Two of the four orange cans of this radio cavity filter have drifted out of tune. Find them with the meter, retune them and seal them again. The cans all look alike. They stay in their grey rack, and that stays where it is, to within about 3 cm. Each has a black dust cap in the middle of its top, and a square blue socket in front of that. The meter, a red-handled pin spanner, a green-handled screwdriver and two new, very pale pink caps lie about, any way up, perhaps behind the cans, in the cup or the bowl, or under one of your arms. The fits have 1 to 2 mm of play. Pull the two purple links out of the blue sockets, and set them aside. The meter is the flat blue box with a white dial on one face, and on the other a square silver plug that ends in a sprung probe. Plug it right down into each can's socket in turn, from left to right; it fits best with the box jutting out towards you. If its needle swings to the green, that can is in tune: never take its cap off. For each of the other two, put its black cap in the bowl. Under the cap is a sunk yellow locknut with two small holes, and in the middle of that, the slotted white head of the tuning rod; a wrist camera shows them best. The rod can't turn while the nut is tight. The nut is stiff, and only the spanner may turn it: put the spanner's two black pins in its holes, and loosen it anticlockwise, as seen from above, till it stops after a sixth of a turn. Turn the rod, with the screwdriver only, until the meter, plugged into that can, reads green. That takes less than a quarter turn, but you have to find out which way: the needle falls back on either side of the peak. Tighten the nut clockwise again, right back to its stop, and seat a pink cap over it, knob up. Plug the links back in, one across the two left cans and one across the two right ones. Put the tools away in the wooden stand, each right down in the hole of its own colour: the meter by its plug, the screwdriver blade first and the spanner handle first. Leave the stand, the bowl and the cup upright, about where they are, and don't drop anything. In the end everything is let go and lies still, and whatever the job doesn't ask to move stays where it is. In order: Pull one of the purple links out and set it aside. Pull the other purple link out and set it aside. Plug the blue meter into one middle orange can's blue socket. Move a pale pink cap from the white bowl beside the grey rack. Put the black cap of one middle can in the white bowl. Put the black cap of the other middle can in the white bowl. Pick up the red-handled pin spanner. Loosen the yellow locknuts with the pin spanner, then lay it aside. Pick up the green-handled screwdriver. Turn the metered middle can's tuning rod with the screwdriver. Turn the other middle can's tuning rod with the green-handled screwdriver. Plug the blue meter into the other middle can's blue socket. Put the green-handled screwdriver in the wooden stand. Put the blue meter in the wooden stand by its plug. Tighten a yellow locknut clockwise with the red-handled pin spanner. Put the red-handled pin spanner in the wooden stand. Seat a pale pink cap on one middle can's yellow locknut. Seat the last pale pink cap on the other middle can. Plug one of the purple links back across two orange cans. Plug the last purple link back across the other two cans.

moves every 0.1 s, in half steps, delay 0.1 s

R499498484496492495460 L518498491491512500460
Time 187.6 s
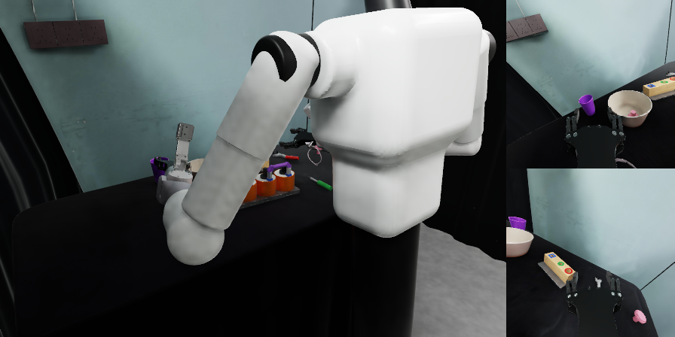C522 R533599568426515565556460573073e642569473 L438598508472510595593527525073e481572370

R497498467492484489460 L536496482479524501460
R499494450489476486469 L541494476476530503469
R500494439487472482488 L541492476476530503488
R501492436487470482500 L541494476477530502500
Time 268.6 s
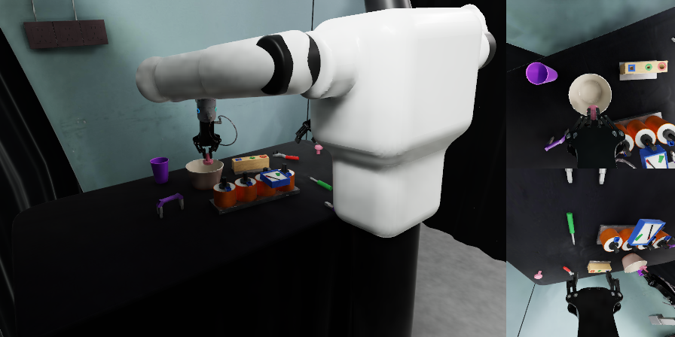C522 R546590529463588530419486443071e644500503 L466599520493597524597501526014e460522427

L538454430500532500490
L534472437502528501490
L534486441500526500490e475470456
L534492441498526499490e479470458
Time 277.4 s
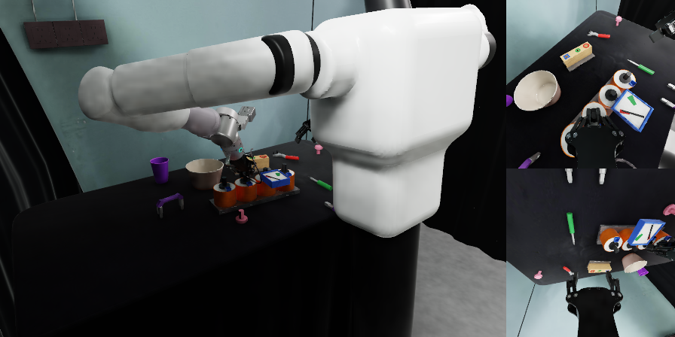C522 R546590529463588530419486443071e644500503 L498608499517576562595502470015e447525396

L498500499500500500487
L498500499500500500487
L498500499500500500487
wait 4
L498488504
L495474504
L492454512
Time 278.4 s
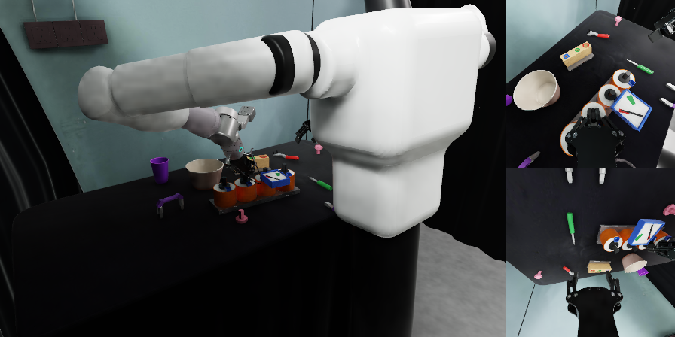C522 R546590529463588530419486443071e644500503 L497607499517577562596502470013e447524395

L491440518
L476452535503504499490
L458474548
L442488556501502503490
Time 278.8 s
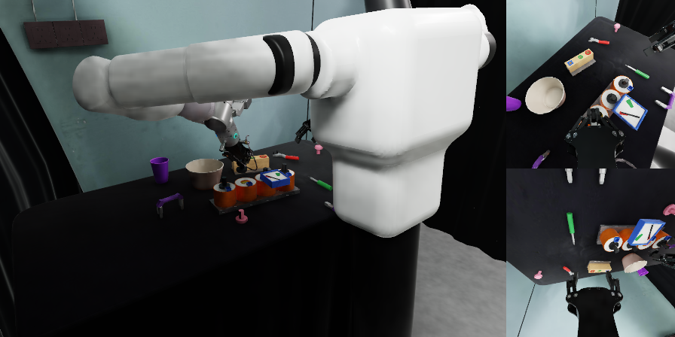C522 R546590529463588530419486443071e644500503 L494599503519577561595501469013e446520395

L465490538
L465494538500502500490
L459500546
L442500556502502501490e509508531
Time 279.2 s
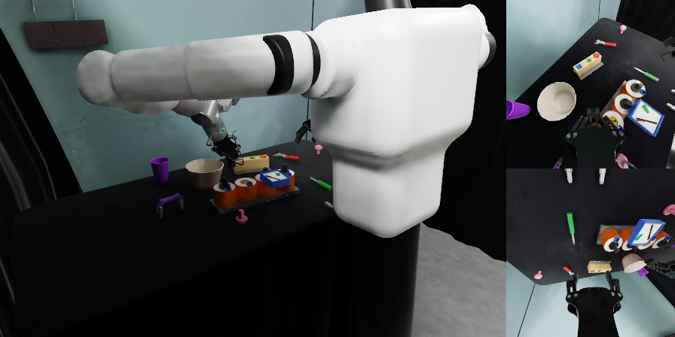C522 R546590529463588530419486443071e644500503 L485598511520577560594501467013e447519399

L465500538e506510519
L467506535500502500490
L462512544
L449512552500504500490
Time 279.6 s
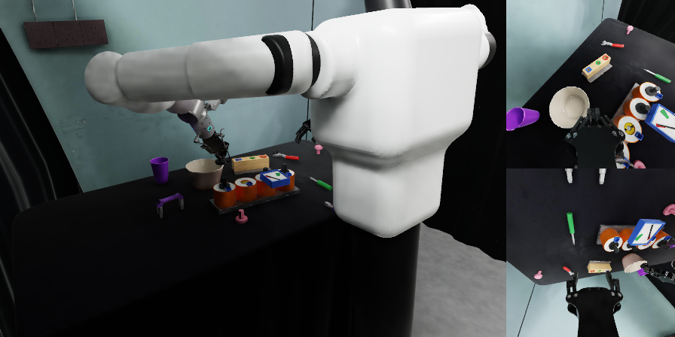C522 R546590529463588530419486443071e644500503 L476599519521577560594502465013e449520405

L468506537
L466512536
L462520544502504501490
L455528549
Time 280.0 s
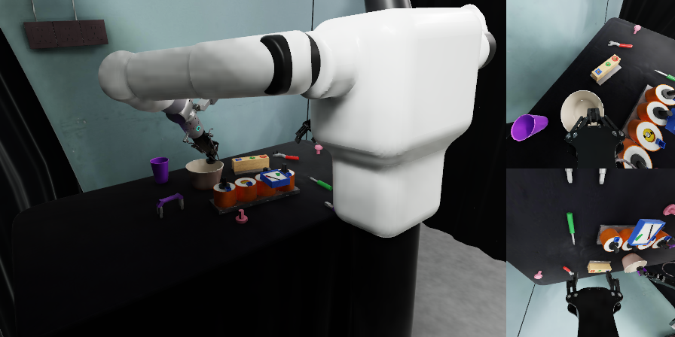C522 R546590529463588530419486443071e644500503 L467601527522577560593502463013e452521412

L476544539
L496552529500502500490
L508552520
L504528513
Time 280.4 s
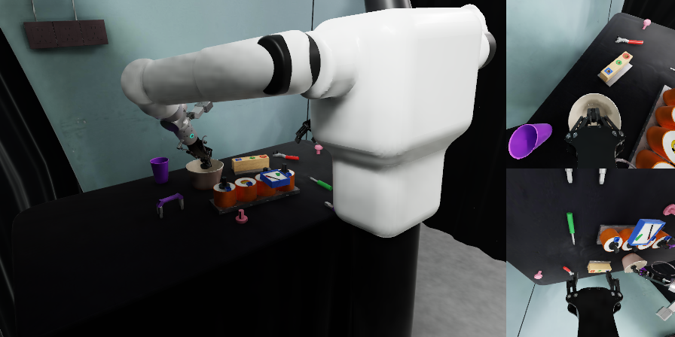C522 R546590529463588530419486443071e644500503 L462610534523577560592502462013e457525421

L507522508
L507524508
L509526505
L509522505
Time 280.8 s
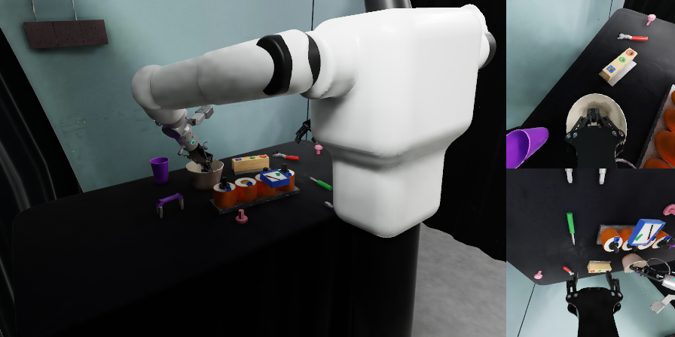C522 R546590529463588530419486443071e644500503 L462615535523577559592502462013e460529424

L506518505e511520505
L508514506
L509512505
L509512505
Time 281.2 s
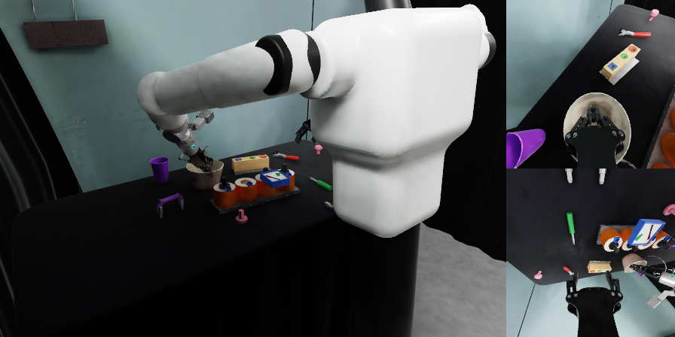C522 R546590529463588530419486443071e644500503 L462619535522577559592502462013e461532425

L507512504
L507506504
L507502504
L507498504
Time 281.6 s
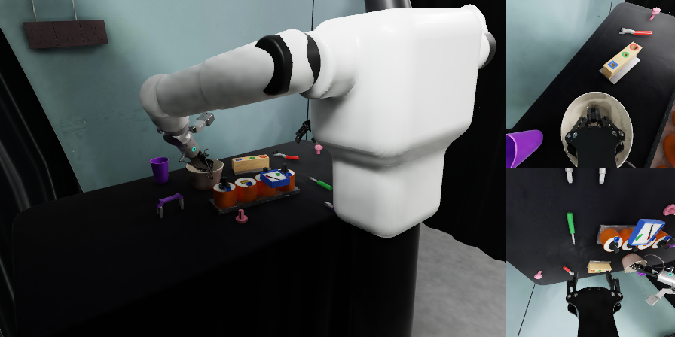C522 R546590529463588530419486443071e644500503 L463621535522577559593502462013e462533425

L507498504
L505500503
L505500503
L505500503
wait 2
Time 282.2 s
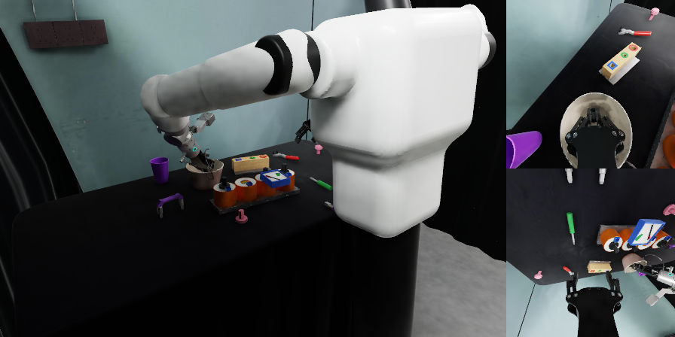C522 R546590529463588530419486443071e644500503 L463621536523577559592502462013e462533426

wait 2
L500500500500500500514
L500500500500500500513
L500500500500500500510
hold
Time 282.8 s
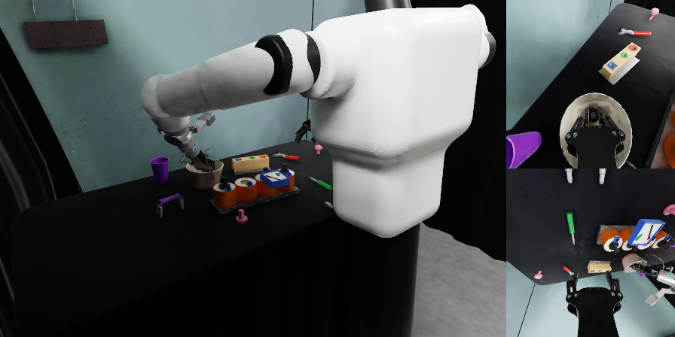C522 R546590529463588530419486443071e644500503 L463621536523577559592502462024e462533426

hold
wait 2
L500480500
L498460499
L496428487500498500500
